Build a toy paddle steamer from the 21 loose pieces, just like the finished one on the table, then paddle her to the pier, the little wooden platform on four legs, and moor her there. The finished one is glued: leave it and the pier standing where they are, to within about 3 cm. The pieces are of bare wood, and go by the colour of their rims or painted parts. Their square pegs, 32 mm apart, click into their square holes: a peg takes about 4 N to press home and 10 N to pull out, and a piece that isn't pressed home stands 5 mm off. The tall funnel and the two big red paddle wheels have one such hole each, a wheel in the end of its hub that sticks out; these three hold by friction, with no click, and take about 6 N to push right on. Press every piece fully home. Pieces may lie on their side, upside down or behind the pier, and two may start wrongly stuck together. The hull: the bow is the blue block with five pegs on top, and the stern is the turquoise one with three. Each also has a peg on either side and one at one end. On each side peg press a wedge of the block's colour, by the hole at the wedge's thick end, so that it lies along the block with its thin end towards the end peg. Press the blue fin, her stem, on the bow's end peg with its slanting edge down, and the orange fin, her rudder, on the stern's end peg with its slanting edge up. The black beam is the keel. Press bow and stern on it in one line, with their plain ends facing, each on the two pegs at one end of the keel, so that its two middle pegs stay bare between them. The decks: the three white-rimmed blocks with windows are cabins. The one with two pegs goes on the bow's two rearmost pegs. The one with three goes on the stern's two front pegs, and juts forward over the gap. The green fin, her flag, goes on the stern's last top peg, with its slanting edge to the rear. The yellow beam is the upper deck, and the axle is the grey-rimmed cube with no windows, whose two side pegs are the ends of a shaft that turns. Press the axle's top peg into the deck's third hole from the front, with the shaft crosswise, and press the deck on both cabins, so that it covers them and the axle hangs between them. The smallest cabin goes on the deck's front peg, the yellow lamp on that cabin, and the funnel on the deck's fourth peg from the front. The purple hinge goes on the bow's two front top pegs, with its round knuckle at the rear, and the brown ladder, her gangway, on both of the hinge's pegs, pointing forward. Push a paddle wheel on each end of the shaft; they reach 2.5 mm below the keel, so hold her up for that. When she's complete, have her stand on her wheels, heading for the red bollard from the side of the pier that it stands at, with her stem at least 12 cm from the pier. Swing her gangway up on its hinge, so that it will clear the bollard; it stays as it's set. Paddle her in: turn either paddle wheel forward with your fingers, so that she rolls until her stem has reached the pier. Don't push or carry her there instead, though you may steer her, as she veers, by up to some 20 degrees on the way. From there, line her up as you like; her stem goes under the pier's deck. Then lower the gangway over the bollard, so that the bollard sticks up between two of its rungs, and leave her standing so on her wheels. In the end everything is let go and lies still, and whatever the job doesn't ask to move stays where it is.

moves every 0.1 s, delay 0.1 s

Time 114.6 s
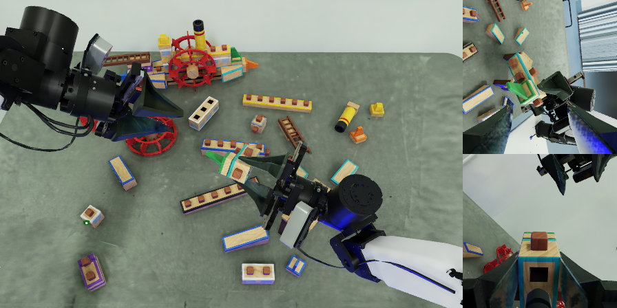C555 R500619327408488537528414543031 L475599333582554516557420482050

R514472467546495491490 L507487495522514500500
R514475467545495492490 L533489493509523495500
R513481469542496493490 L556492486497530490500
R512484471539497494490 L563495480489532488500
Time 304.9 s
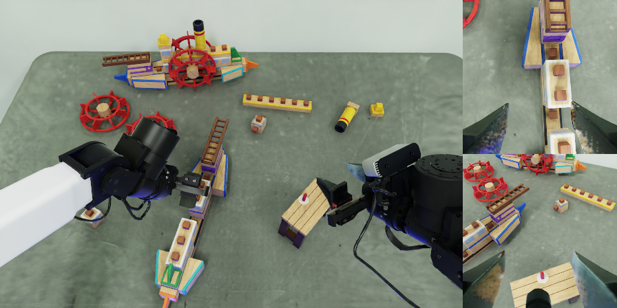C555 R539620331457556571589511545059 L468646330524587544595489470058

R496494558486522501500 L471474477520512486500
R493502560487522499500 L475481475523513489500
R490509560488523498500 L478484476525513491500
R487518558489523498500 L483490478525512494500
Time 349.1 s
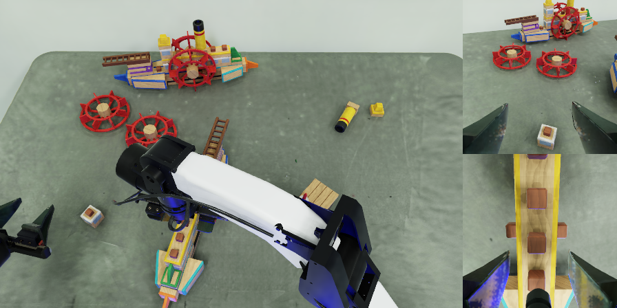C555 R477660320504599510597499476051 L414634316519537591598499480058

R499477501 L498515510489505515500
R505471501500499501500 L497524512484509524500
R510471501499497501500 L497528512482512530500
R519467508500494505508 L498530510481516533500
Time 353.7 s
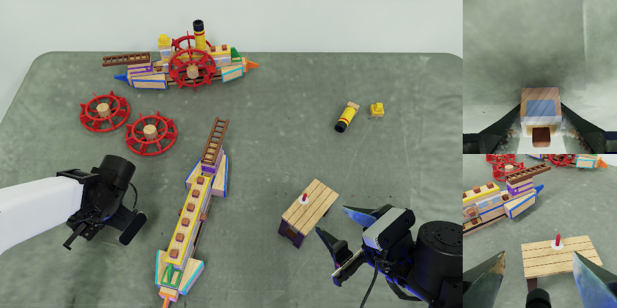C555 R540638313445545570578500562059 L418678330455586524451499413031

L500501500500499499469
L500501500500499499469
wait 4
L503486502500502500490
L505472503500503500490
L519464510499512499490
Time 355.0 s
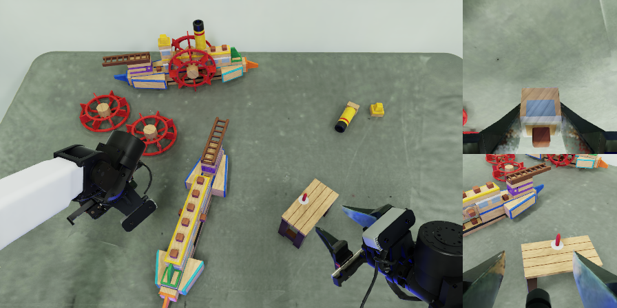C555 R540638313445545570578500562059 L435662339470588535425500434031

L563477514498540500490
L564475510500540501490
L564475506501540502490
L561475501503539502490
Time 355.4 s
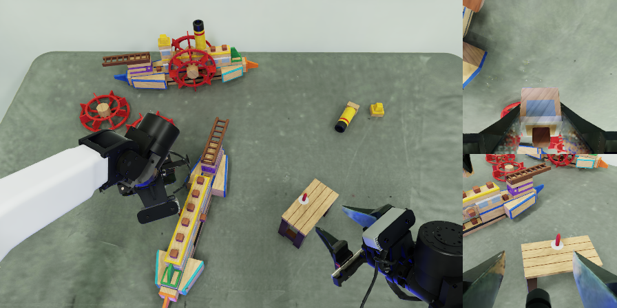C555 R540638313445545570578500562059 L460653344491589545402501479031

L558476498503537502490
L546484497504529502490
L535492496503522502490
L519504498502513502490
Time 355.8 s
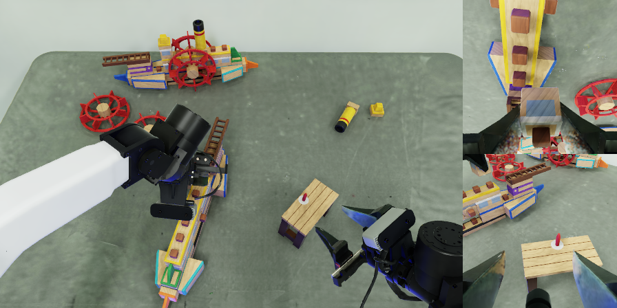C555 R540638313445545570578500562059 L478647343509588547402500517031

L510510500502507501490
L503508501502502501490
L502502501
L501498502
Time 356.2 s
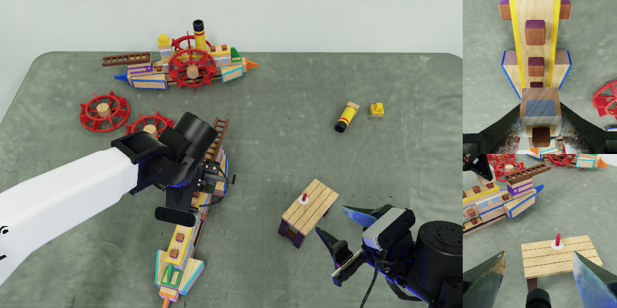C555 R540638313445545570578500562059 L480650343511587547403500523031

hold
hold
L501500501
L501501501503499500490
L501502500
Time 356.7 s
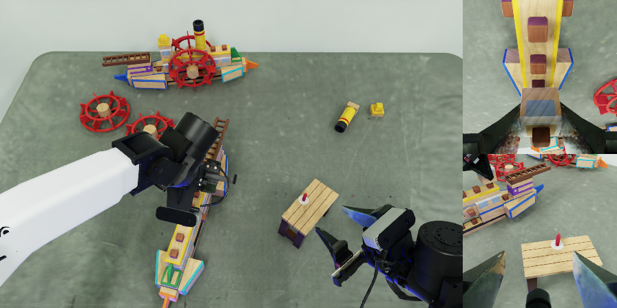C555 R540638313445545570578500562059 L481650343511587548403500523031

L500501500
hold
hold
hold
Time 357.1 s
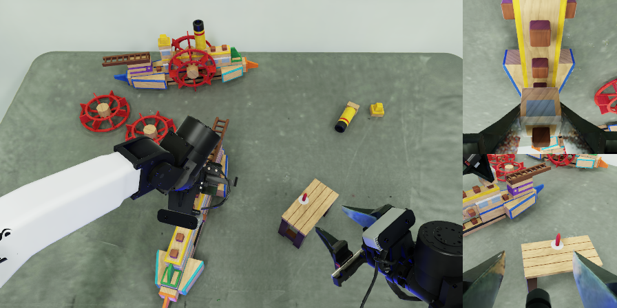C555 R540638313445545570578500562059 L481651343511586550403499523031

hold
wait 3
L500501500
L500503500
L500503500
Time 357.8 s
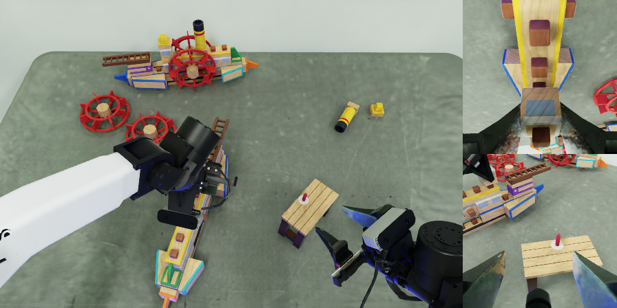C555 R540638313445545570578500562059 L481651343511586550403499523031

L500503501
L500503501
L500504500
L499508498
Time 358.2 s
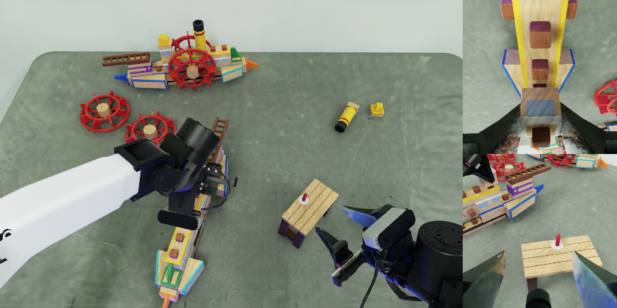C555 R540638313445545570578500562059 L481652343511586551403499522031

L498511496498501502490
L496514493496501503490
L495517490494501504490
L494519489493501504490
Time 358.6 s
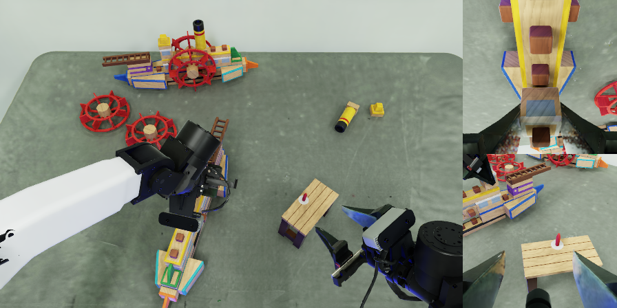C555 R540638313445545570578500562059 L481653343511585551403499522031

L493520488492501505490
L493519488492501504490
L493519488493501504490
L497509494497501502490
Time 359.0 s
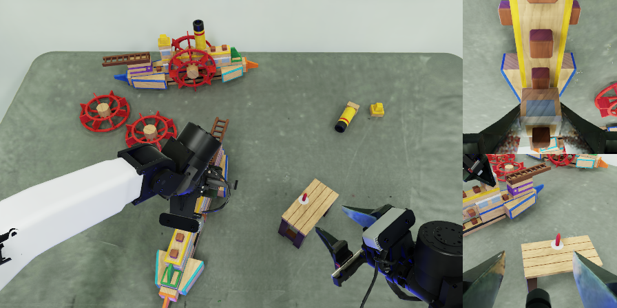C555 R540638313445545570578500562059 L481654343511585551403499522031

L500499501500501500490
hold
hold
hold
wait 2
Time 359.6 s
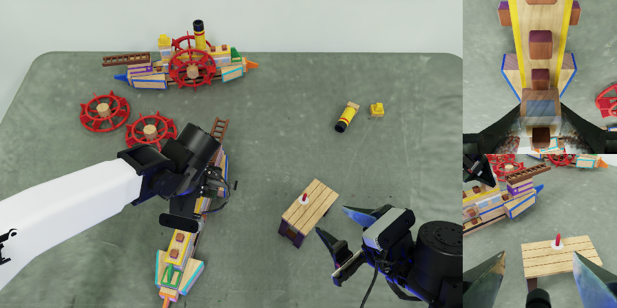C555 R540638313445545570578500562059 L481654343511585551403499523031

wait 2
L500500499500500500521
L500500499500500500521
L500500499500500500517
hold
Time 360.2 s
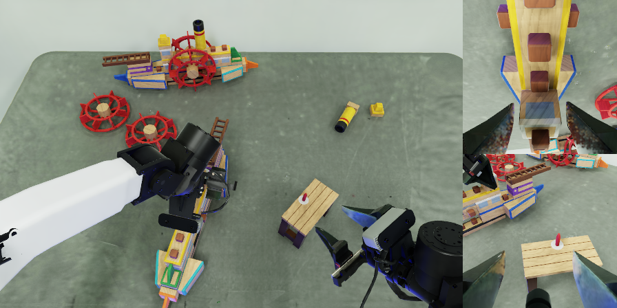C555 R540638313445545570578500562059 L481654343511586550403499523050

hold
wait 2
R504491514498504500500 L499484498500499499500
R508482527497507499500 L498469495500498498500
R514476543496511499500 L492463492499491492500
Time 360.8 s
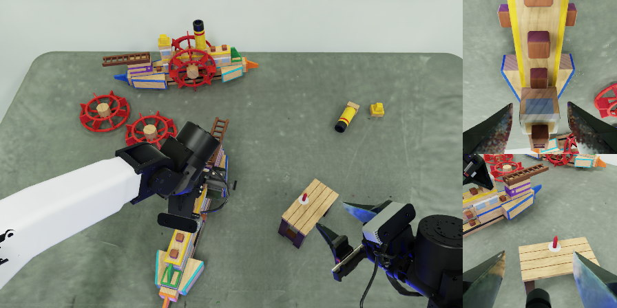C555 R541635317447548570580501560059 L481649342512585551403500523050

R517475552495513499500 L487468489497484486500
R520480561495514498500 L481479488495475479509
R522485564495514498500 L479485488494470473509
R526493565495514498500 L479490488493467469506
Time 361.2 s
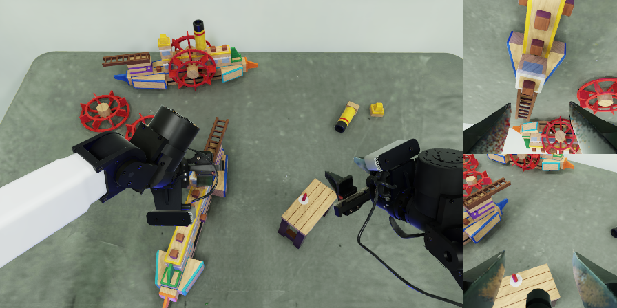C555 R547627336459553574588502548059 L475640338516584552402518501055

R527498565495514499500 L481489489494466467500
R530505564495513499500 L483490489493466466500
R531510563495513499500 L484491488492467465500
R534517560495512499500 L485492487492468465500
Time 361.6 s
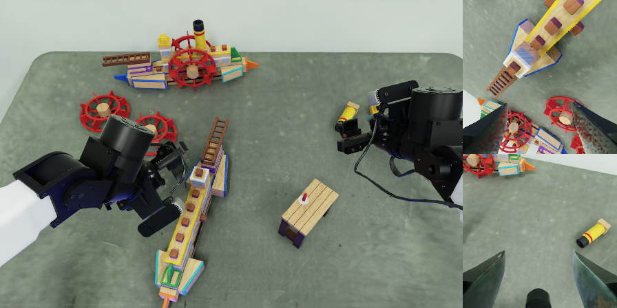C555 R558628364474560576595503531059 L465637332526579555429554456059

R535522558495512499500 L486492486491469464500
R537528555495512499500 L487493486490469464500
R537532553495512499500 L488494486490470463500
R539537549495512499500 L489496485490471462500
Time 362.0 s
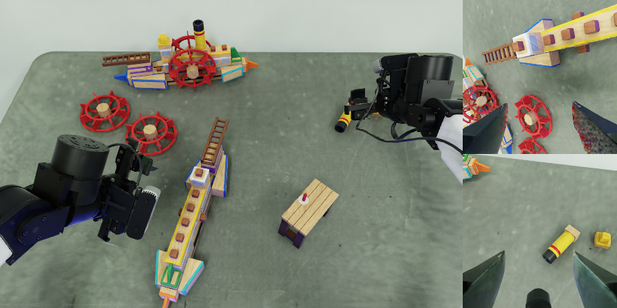C555 R571637386486565574599503517059 L459635326535572560478569431059

R540541545495511499500 L489496485489471462500
R541545540496511499500 L491496486489473461500
R542547537496511499500 L492497486488474461500
R539547531496510499500 L493498485488475460500
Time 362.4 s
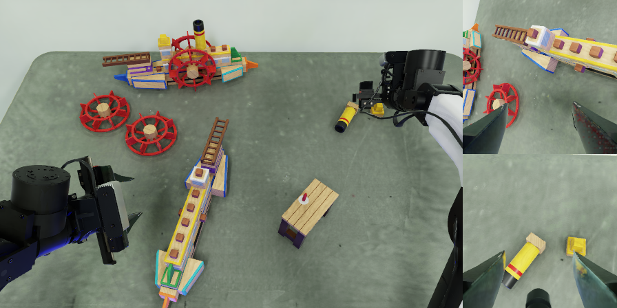C555 R586652402496569572600502504059 L454636320543562565534556424059

R535546525496509499500 L493498485488476460500
R525541518497507499500 L495500487488479462500
R518537513498505500500 L496500489489482465500
R509523508 L498499492491486470500
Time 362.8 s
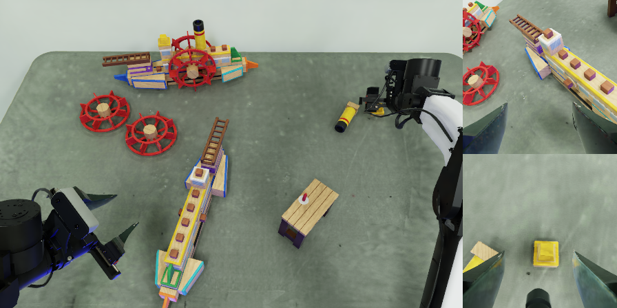C555 R596667409503572569600500495059 L452639314550552570572521434059

R504511504 L499498493493488475500
R501505502 L501496497496493485500
R501505501 L501494500499497492500
R501507500 L501494501501500497500
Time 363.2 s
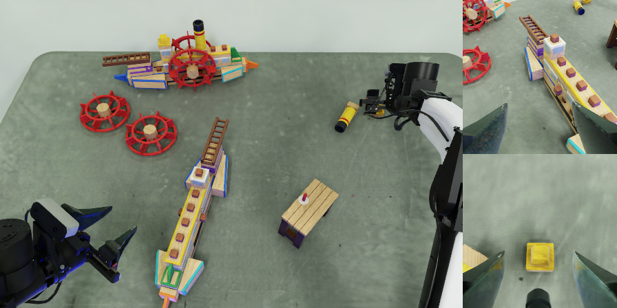C555 R597668410503572569600501495059 L451640312552547572581500441059

R501507500 L501494501
R500506500 L501495501
R500505500 L501495501
R500502500 L500495501
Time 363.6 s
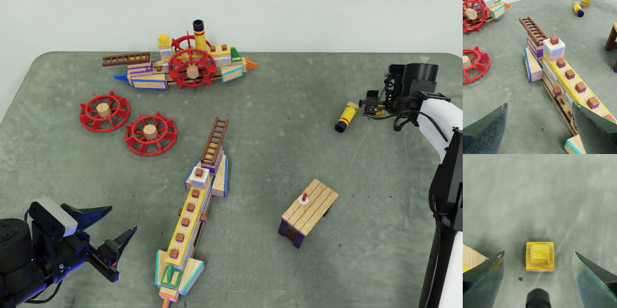C555 R597669410504572569600501494059 L451639312552546572581500441059

L500496501
L500498500
hold
hold
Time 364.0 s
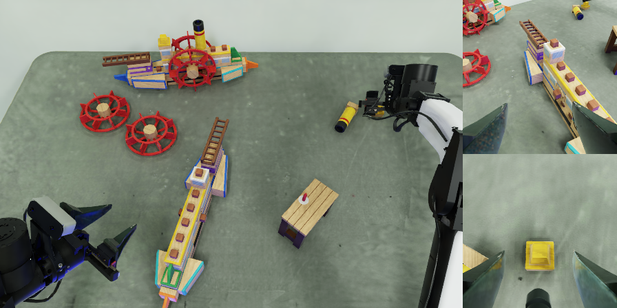C555 R597669410504573569600501494059 L451638312553545572581500441059

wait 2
R501507504
R502514508
R502520508
R501520506
R500514505
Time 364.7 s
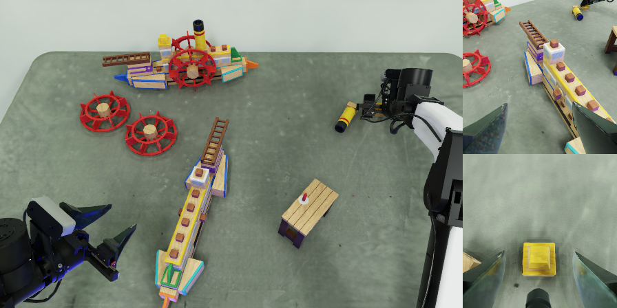C555 R598676412504573568600501494059 L451638312553545572581500441059

R500510504
R500504503501500500460
R501501502500500500460
R500501500500500500460
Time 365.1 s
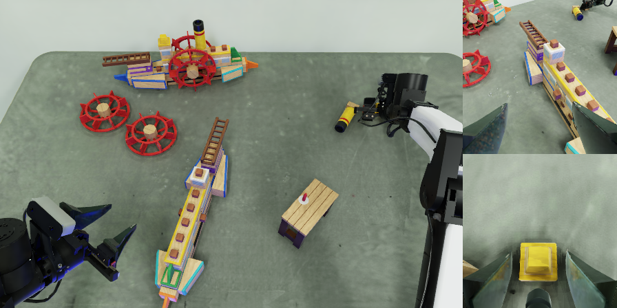C555 R598679414504572569600500493031 L451638312553545572581500441059

R500501499499500500470
R500501499499500500470
R500501499499500500470
hold
